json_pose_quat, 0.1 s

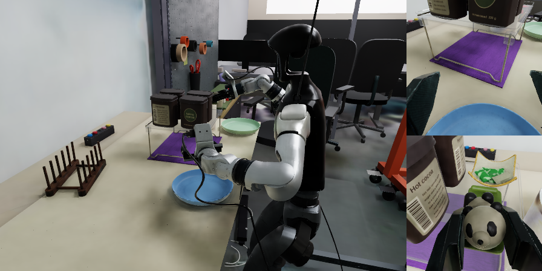R 345 -245 201, 91 28 -31, 29 -96 -1, 30. L 277 106 139, 51 -84 -18, -86 -52 2, 85. Camera -10 859 506, 31 -87 -38, -94 -34 0
{"right": {"position": [0.345, -0.245, 0.201], "rotation": [0.093, -0.802, -0.116, -0.579], "gripper": 0.030}, "left": {"position": [0.277, 0.106, 0.139], "rotation": [0.319, 0.672, -0.373, 0.554], "gripper": 0.085}}

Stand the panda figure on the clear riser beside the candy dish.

{"right": {"position": [0.362, -0.244, 0.200], "rotation": [0.074, -0.813, -0.098, -0.569], "gripper": 0.023}, "left": {"rotation": [0.320, 0.672, -0.373, 0.554]}}
